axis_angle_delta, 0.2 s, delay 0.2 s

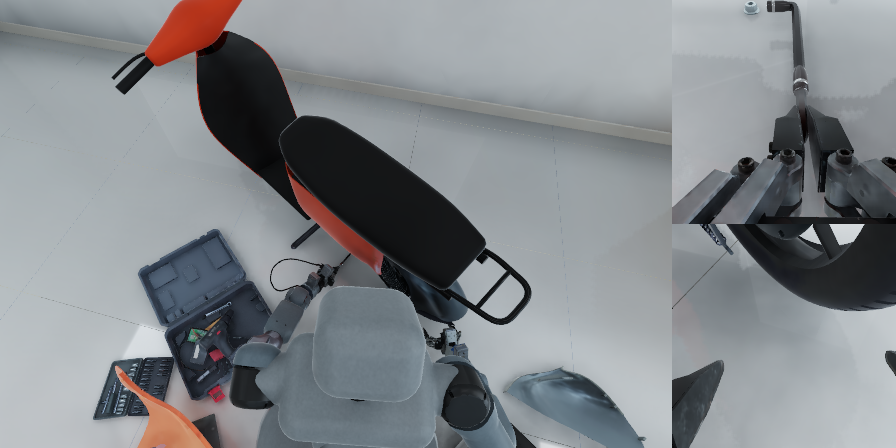R 306 -343 96, 79 19 -59, 24 -97 1, 101. L 564 69 28, 71 -50 -50, -57 -82 0, 6. Camera -94 38 1515, 52 3 -86, 6 -100 0

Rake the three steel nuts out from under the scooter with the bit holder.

left position: 2.3 -5.6 0.5; rotation: -0.05 -0.04 -1.00 4.0; gripper: 0.0
